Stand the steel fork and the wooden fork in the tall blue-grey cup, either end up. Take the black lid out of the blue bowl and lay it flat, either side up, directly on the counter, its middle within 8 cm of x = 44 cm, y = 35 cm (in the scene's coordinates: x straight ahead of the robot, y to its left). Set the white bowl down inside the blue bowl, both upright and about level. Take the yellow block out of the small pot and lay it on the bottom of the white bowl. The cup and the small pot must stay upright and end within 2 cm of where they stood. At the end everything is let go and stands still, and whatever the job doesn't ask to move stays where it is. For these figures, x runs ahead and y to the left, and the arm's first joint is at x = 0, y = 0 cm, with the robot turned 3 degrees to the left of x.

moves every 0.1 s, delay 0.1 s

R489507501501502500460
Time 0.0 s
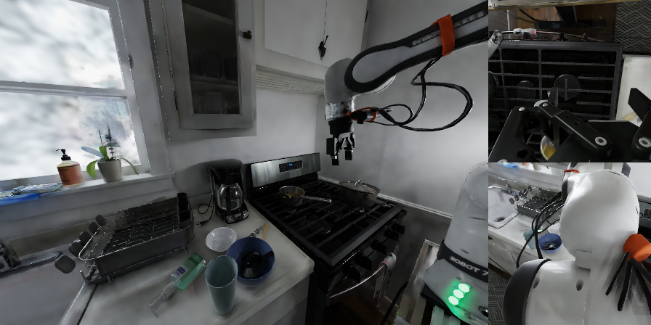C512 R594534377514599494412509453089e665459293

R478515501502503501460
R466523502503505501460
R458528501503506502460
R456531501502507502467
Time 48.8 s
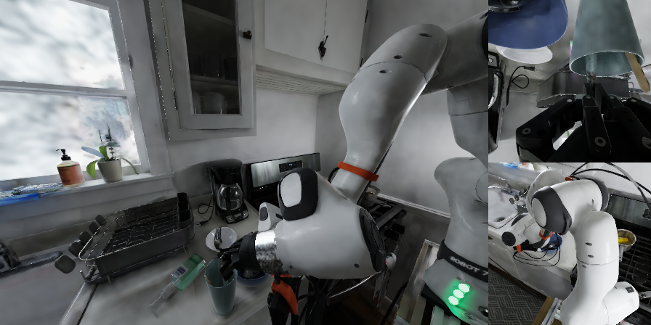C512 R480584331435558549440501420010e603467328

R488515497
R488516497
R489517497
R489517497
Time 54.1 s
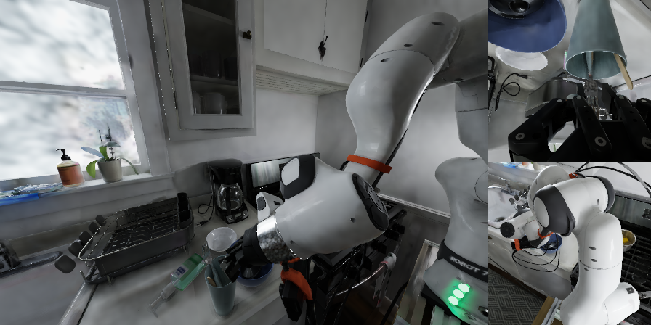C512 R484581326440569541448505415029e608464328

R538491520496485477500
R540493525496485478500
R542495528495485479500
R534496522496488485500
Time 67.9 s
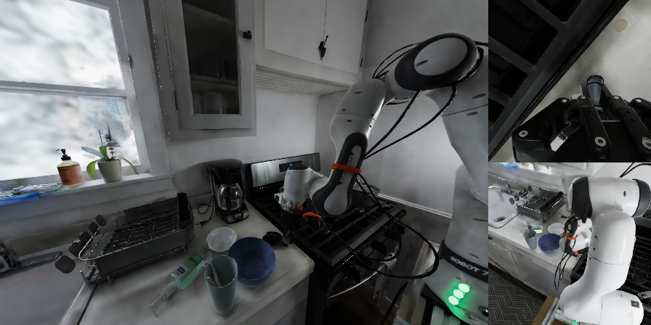C512 R541621377491600504458500409020e613467351

hold
hold
hold
hold
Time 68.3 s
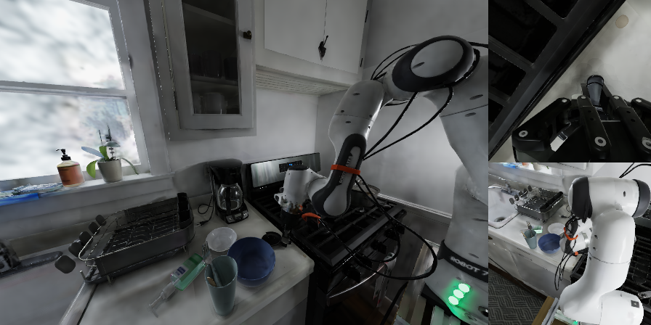C512 R541621377490599504457500410020e612467352

R501499500500500500514
R501499500500500500513
R501499500500500500513
R501499500500500500506
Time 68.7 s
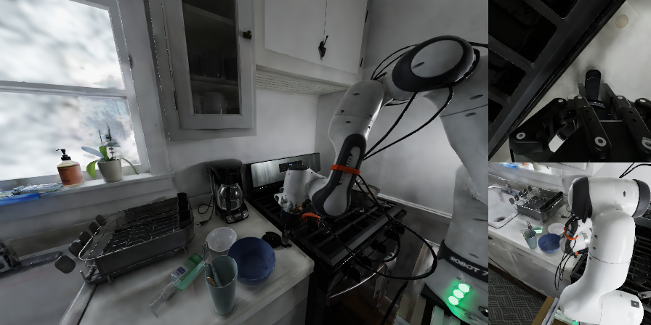C512 R541621377490599504457500410030e612467352

hold
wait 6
R500488500499502500500
R500477500497503501500
R492463502492507504500
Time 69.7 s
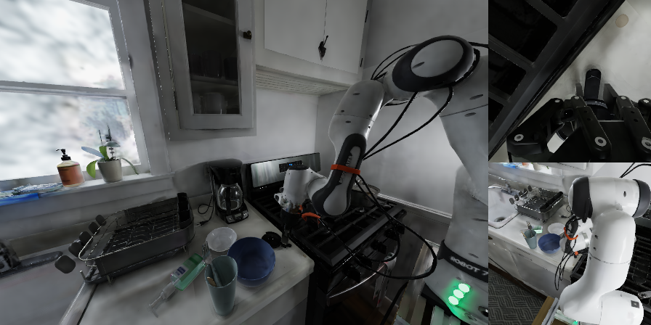C512 R541621377490599504457499410033e613467352

R489453504488510505500
R481455507486510505500
R474461509486509505500
R470471507487507505500
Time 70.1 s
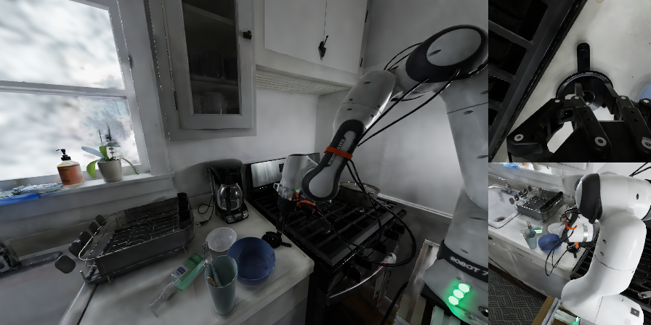C512 R535609380482598496447487416033e620464352

R463480506487506504500
R458486506487506504500
R453491506486506504500
R449495507486505505500
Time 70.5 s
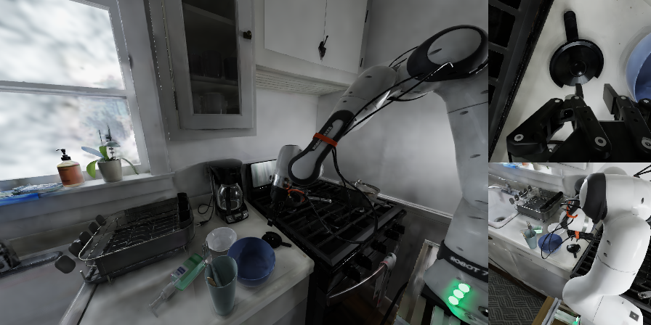C512 R526601385476597490441477422033e622464354

R447499509486505505500
R447500509486505504500
R446503509486506504500
R445504508485507505500
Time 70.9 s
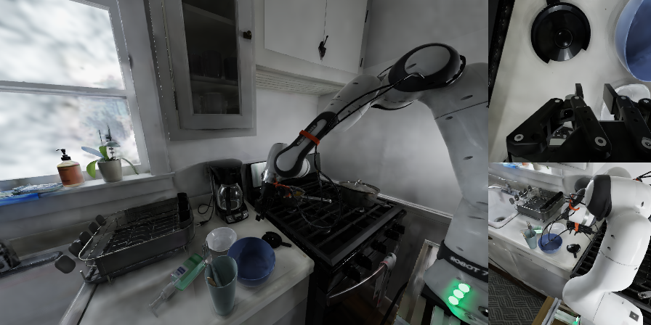C512 R513598390470594484439468428033e619469361

R446506506485507505500
R458506501488505503500
R463509500487506503500
R468511498487506503500
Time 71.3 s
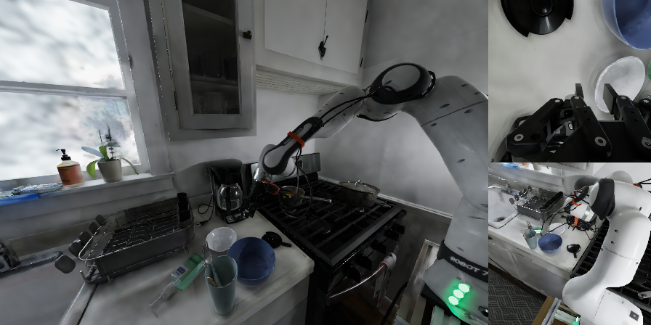C512 R501599395465591478436460435033e615476368

R470511498487506504500
R473511497488505503500
R476510496489504503500
R481508494490503502500
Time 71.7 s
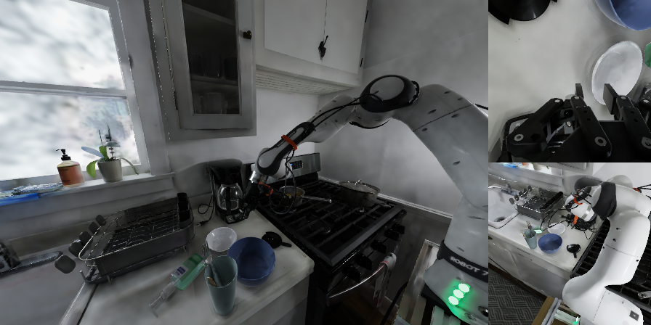C512 R495601397460588474434453441033e612482373

R485508493491503502500
R488508492490503502500
R489509492490503503500
R490510493490504503500
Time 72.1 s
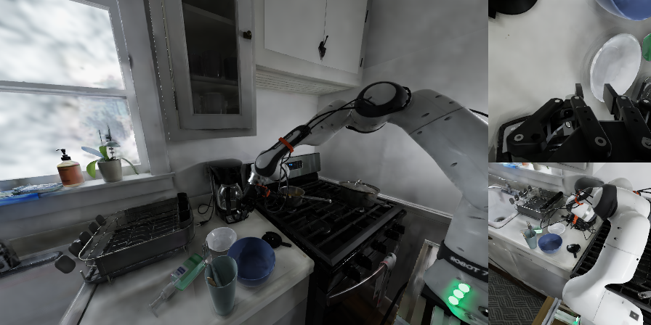C512 R492603397457586472433449446033e611485375

R491510494491503503500
R492508494493502503500
R492505494495501503500
R492503493496500503500
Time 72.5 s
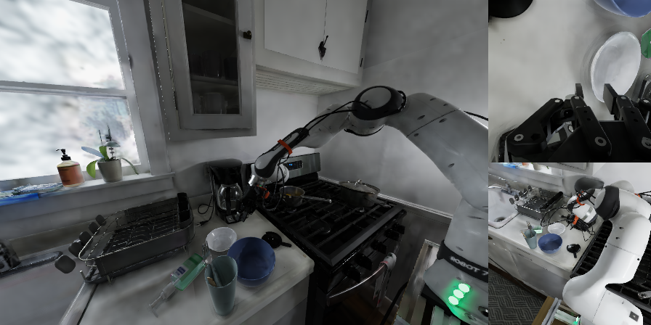C512 R492605397456584469432446451033e611488377

R492502494496500503500
R492502494497500502500
R494503496497500502500
R496503497
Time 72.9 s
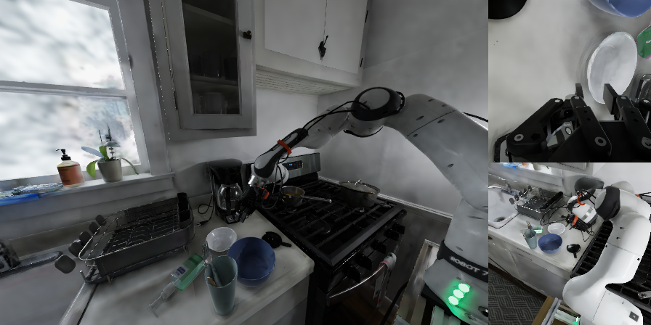C512 R490605396454583467433444452033e611489378

R498502498
hold
hold
hold
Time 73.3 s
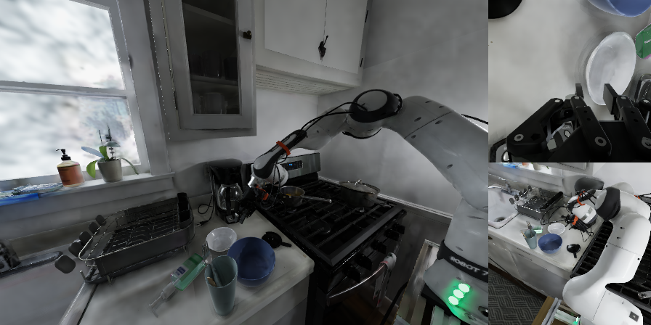C512 R489606396453582466433442453033e610490379

hold
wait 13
R498506496500500499490
R495513493500500499490
R491520490500500499493
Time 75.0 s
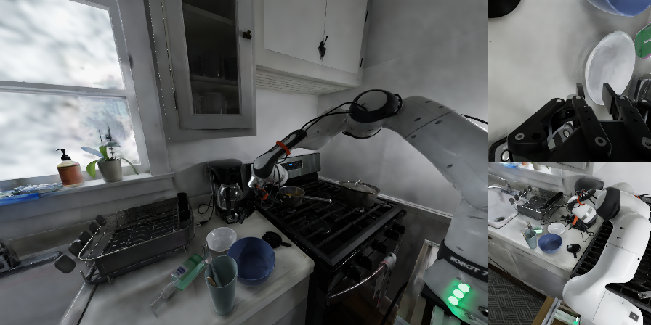C512 R489606396453582466433442453026e610490379

R489525489
R487526492
R485524496
R485519501
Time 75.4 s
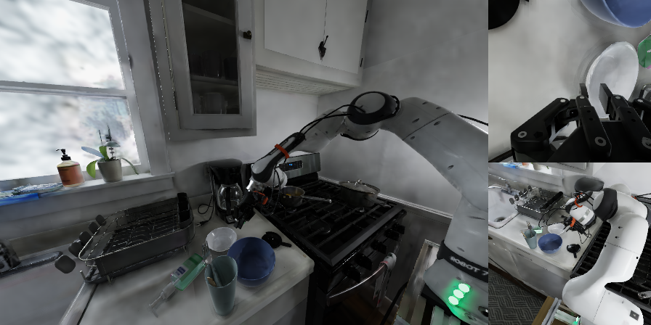C512 R488610391455582464434443452022e608492378

R485516503
R486515504502502501500
R486515504502502501500
R486516503
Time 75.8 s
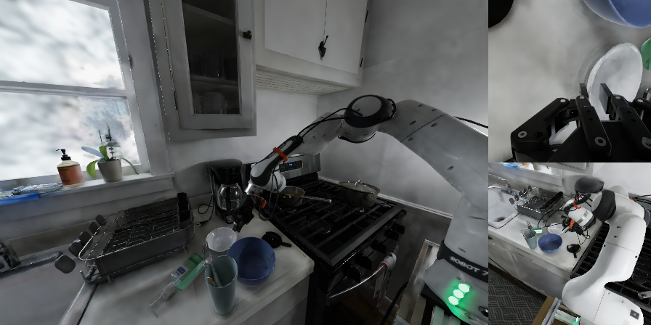C512 R487613390455582464434443452022e606494378

R486517502
R487516503
R489513504
R490511505
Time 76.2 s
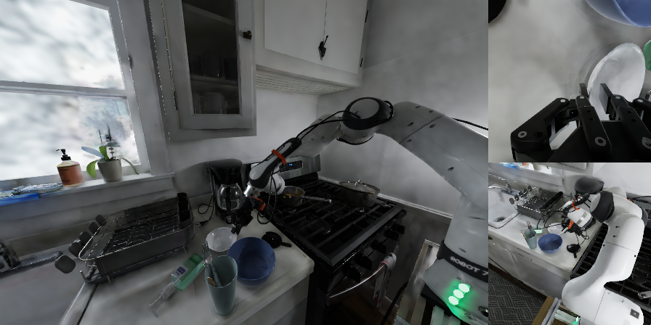C512 R485615389455582464434443452022e605496378

R492509506
R492509506
R492509506
R493508504
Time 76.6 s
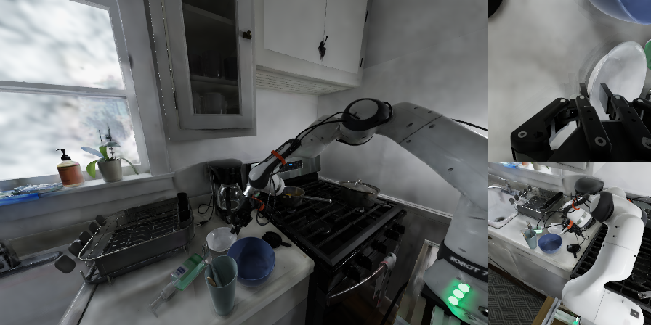C512 R484616389454582465434443452022e604497379

R495507503
R497504502
hold
hold
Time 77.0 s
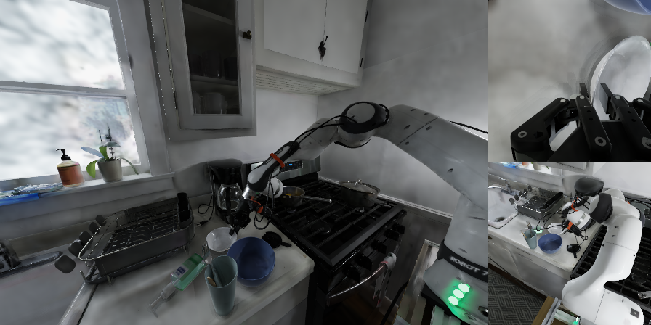C512 R483618390454582466433443452022e603499379

R501498500
R502498499
R502499499
R502499499
R502499499
R502499499
R502499499
R502499499
R502499499
R502499499
R502499499
R502499499
R502499499
R502499499
R502499499
R502499499500500500477
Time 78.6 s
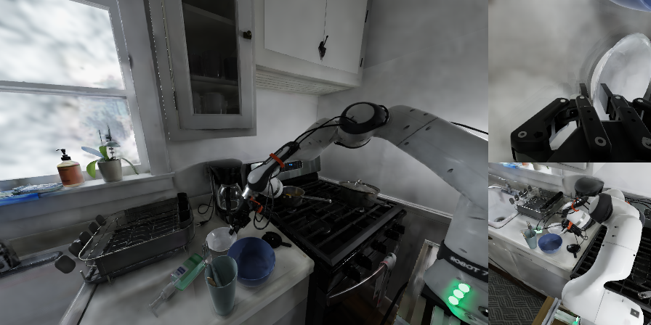C512 R482618391454582467433443452022e603499379

R502499499500500500477
R502499499500500500480
R502499500500500500491
R502499500500500500494
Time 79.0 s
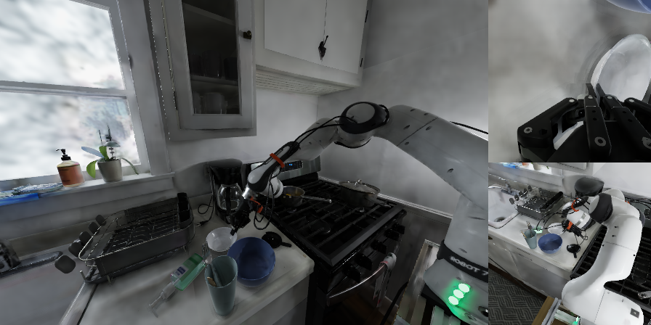C512 R483618390454582467433443452006e603499379

R501499500500500500494
R501499500500500500494
hold
hold
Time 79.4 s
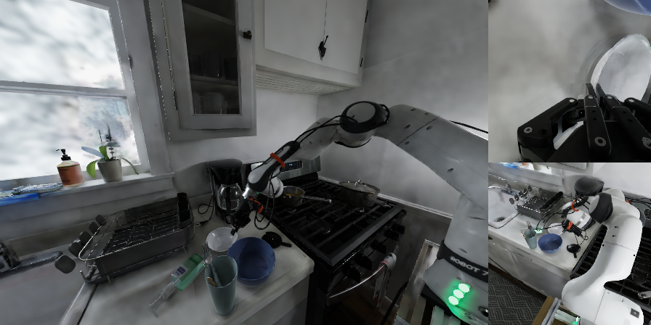C512 R483618390454582467433443452006e603498379

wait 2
R499487500
R499473500
R499458500
R500447498
R509444490500495498495
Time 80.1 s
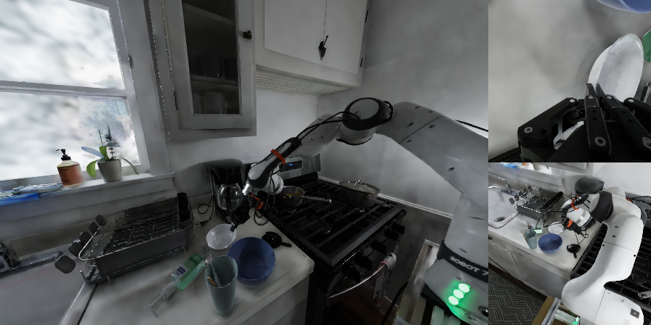C512 R482612391453582468433443452006e604495377

R517444482500491497495
R526454474501490496495
R532462470501491496495
R530474473501493497495
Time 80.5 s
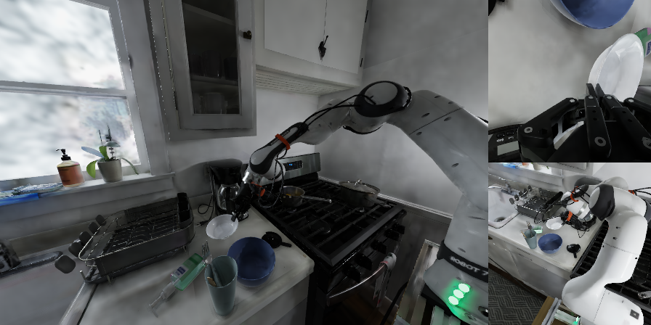C512 R486597387457584466436445447006e609484373

R532479471501493498495
R532481469501493499495
R528482472500494499495
R529484470501493500495
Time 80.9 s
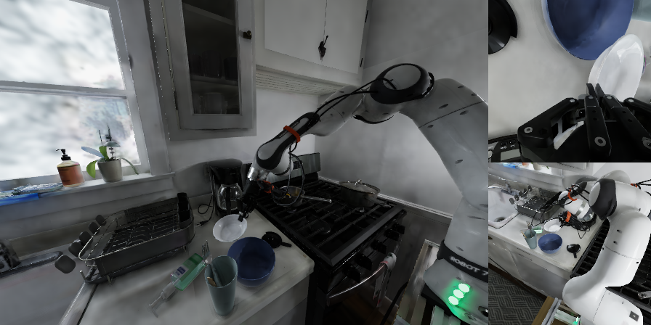C512 R494592379462586465437448442006e614476368

R530485468501492500495
R526487472501492500495
R525497473502491500495
R523506473502489499495
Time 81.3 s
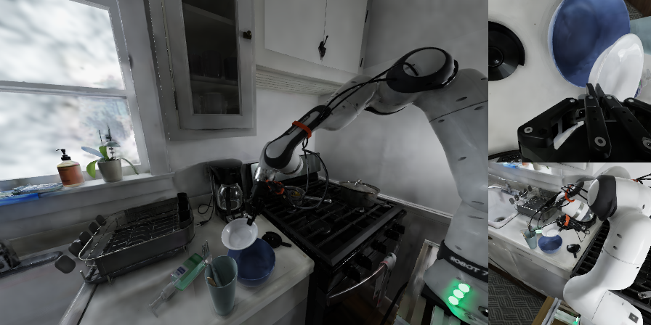C512 R504591370467587464440451437006e618470362

R517508478501490500495
R509515484501490501495
R501519490502491502495
R495521495502492502495
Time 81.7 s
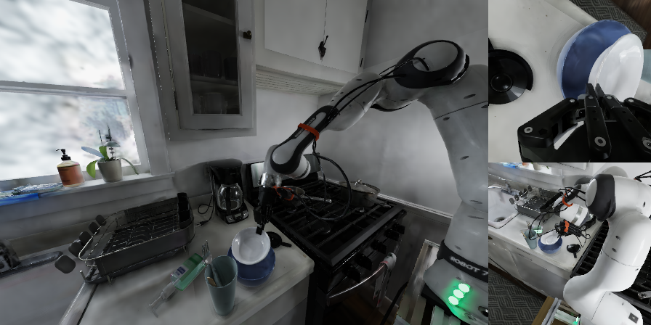C512 R512596363473589462444454431006e619468360

R490520498502493502495
R486519499501495503495
R483517501501496504495
R482515502501497504495
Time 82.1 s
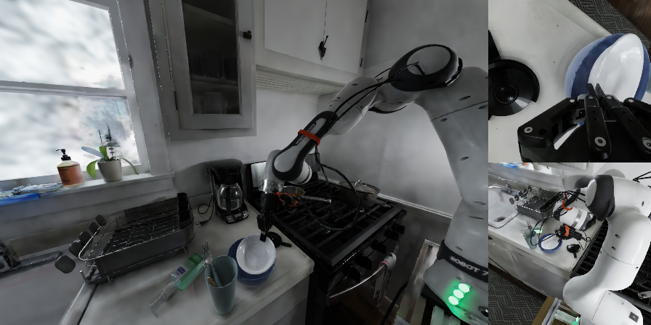C512 R515602362477590462446456428006e618470361

R481513502501498504495
R481511502501498504495
R481510502500498504495
R481510502500498504495
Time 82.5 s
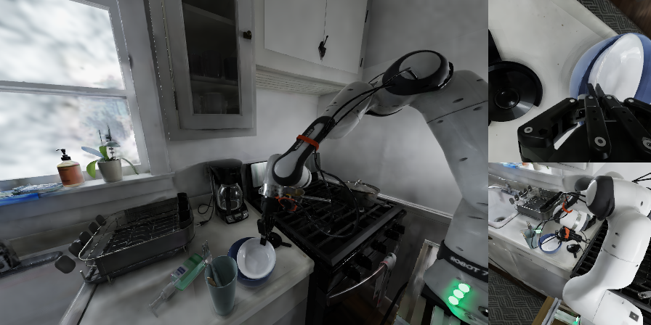C512 R515606362477590463446456428006e616472363

R481510502500497504495
R481508502500497504495
R481505502500498504495
R480502503501498504495
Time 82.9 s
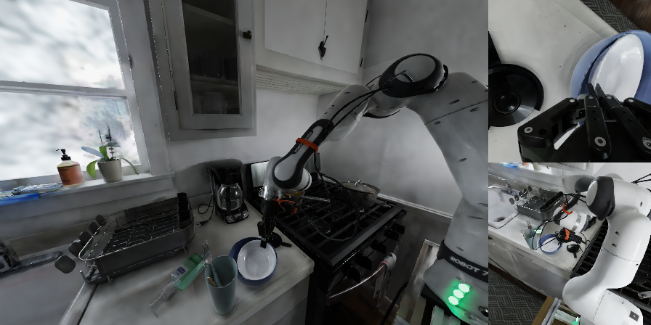C512 R515608361477590462447456428006e615473364

R480501504501498504495
R480500504501498504495
R481500504500498504495
R483500503500498503495
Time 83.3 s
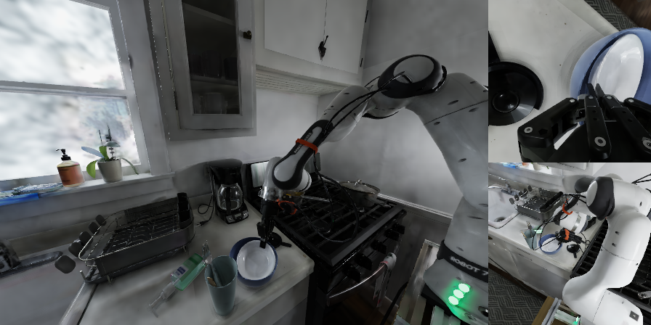C512 R515609362477590463447456427006e615473365

R487501502
R492502501
R497501500
hold
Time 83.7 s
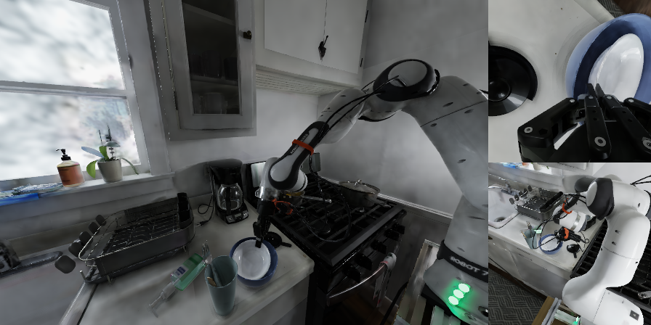C512 R510609362475589462450455426006e613475366

R502499500
R502498500
R502498500
R502498500
R502498500
R502498500
R502498500
R502498500
R502498500
R502498500
R502498499
R502499499
R502499499
R503500499
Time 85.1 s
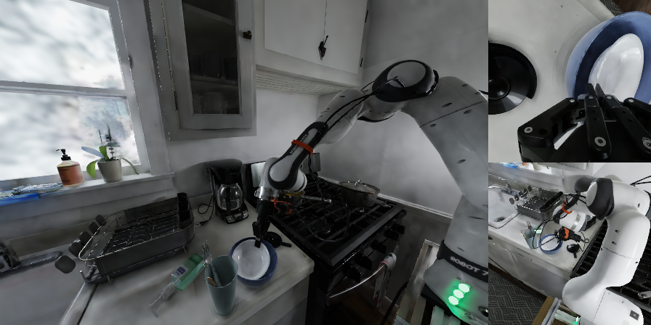C512 R510609363475589462450455426006e613476366

R503500498
R503500498
R503500498
R502500499
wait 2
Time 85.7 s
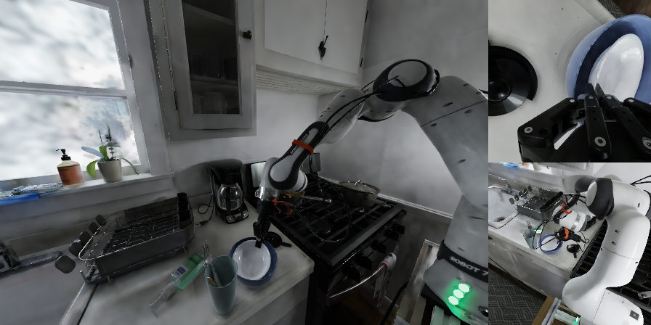C512 R510609362475589462450455426006e613475366

R500500500500501500514
R500500500500501500510
R500500500500501500509
hold
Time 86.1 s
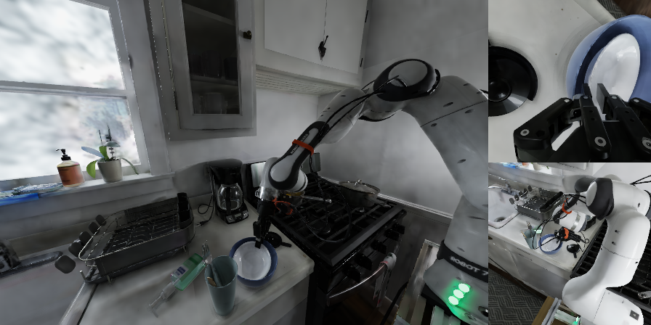C512 R510609362475589463450455426015e613475366

hold
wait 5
R501488504
R503476507501499500500
R515466521505497498500
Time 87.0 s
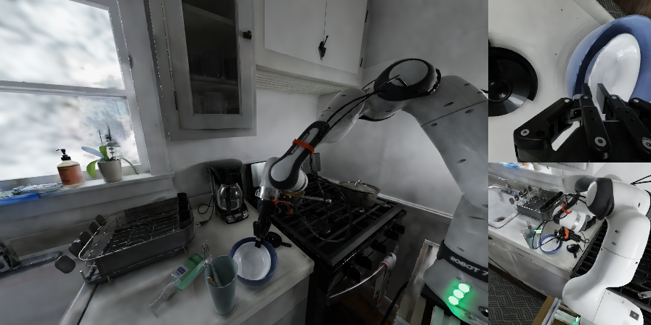C512 R510608363475589463449455426015e614474365

R527460532508494495500
R535464538509493494500
R538470540509493494500
R539478539507493495500
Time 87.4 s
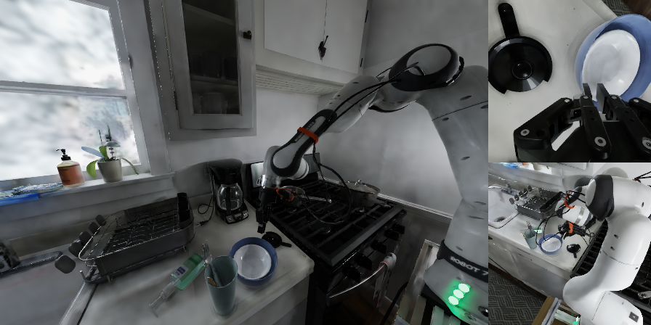C512 R515598371477592468450461423015e619468360

R532486529505494496500
R531489529504494497500
R530489530504494497500
R532488534504494497500
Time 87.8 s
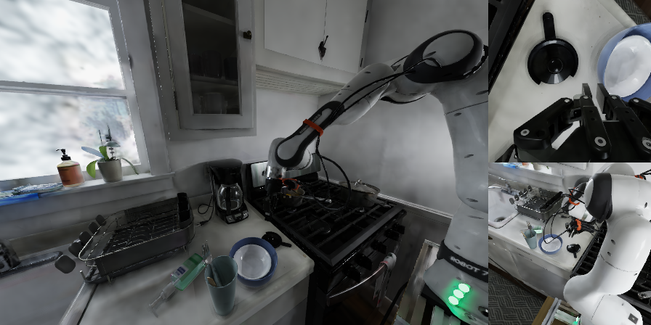C512 R524593381481594473451467420015e624464356

R527489529503494497500
R528489530503494497500
R529489531503494497500
R531488534503494497500
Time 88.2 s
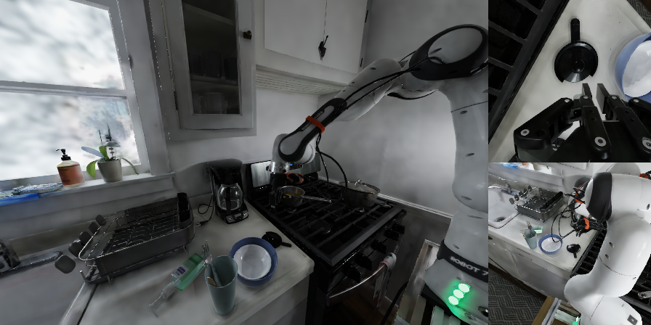C512 R531590389483595475452470418015e627462354

R526489528503494497500
R526488530503494498500
R526488531502494498500
R529487535502494498500
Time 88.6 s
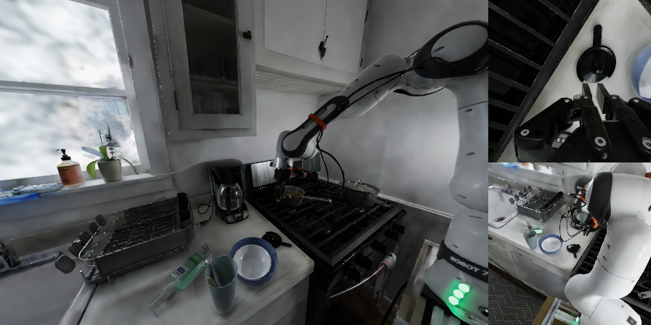C512 R538588399485596478453474416015e629461353

R524489530502495498500
R524488532502495498500
R524488533502494498500
R526487536502494497500
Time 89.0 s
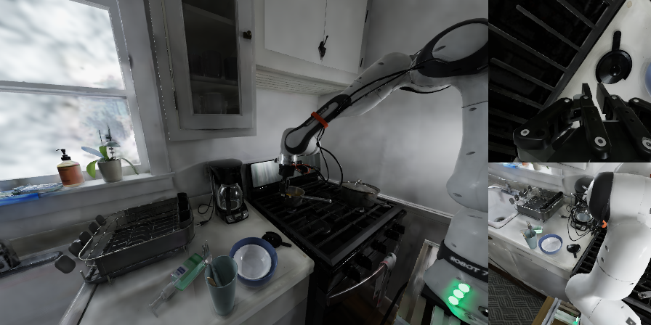C512 R548585409487597482453478414015e632459352

R521489531501494498500
R522489532501494498500
R523489534501494498500
R526489538502494498500
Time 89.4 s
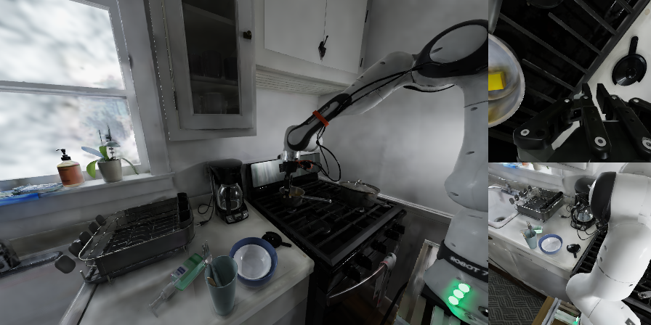C512 R555582418489598484455481413015e634459352

R521490532501494498500
R522491533501494498500
R523492534502494497500
R526492539503493497500
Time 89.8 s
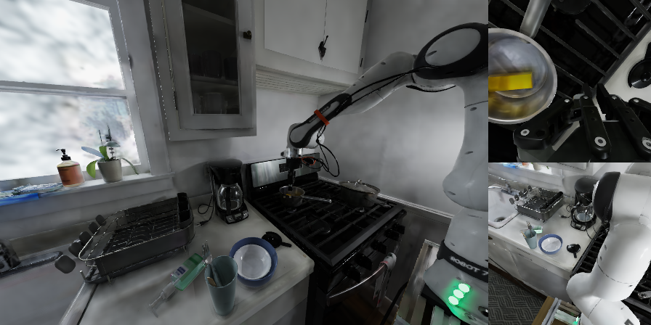C512 R563580427491599487456484412015e636459353

R521494532502494498500
R521497532502494497500
R520500531502493497500
R518501530502493497500
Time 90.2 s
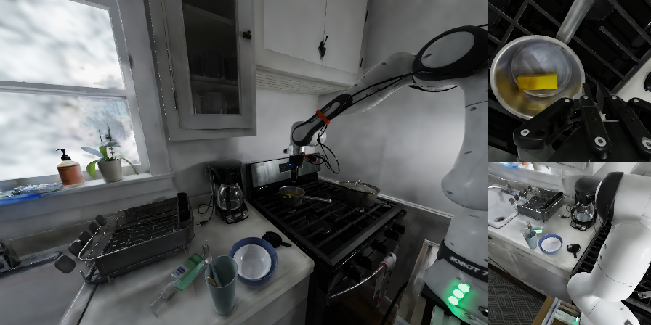C512 R570578436493599492458490410015e637459354

R516503528501493497500
R512504526501494498500
R507505520500494498500
R504508518501494498500
